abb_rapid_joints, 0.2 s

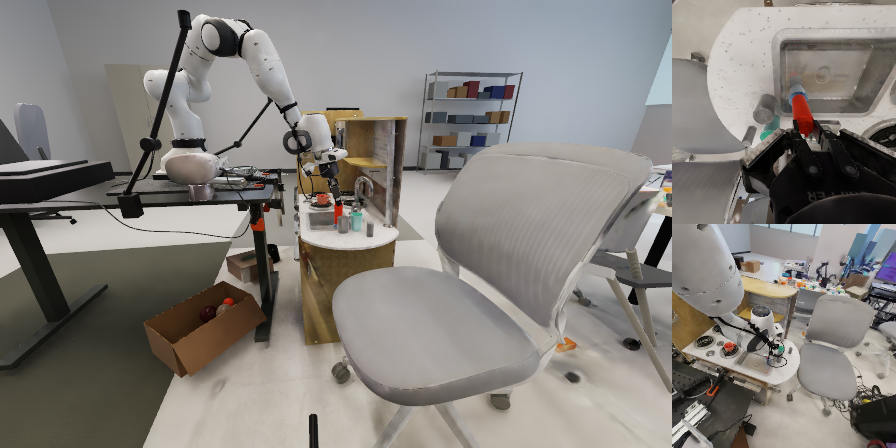R joints -33 51 10 -110 -16 174 -14, 613 -217 167, 25 0 -97, -4 100 -1, 29. Camera 503 -1257 468, 9 93 -35, 100 -10 0
MoveAbsJ [-33.2,51.4,10.5,-109.9,-15.5,174.4,-14.3], vmax, fine, tool0;
g_MoveTo 28.6;

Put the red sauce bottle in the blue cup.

MoveAbsJ [-31.7,60.5,9.4,-101.8,-15.4,175.4,-14.6], vmax, fine, tool0;
g_MoveTo 0.0;
